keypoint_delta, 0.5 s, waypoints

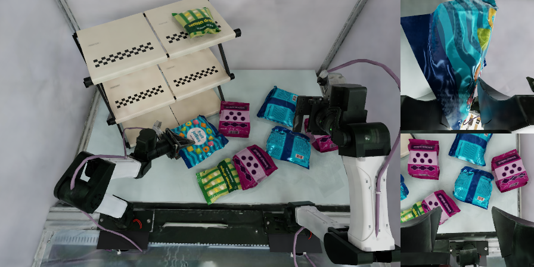R 315 610 400, 4 65 76, 100 0 -5, 83. L -60 849 449, 74 36 56, 29 -93 22, 35. Camera 950, -2 86 51, 100 2 0

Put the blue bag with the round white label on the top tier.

R501500501495498501504498500 L500502500491534491511469506
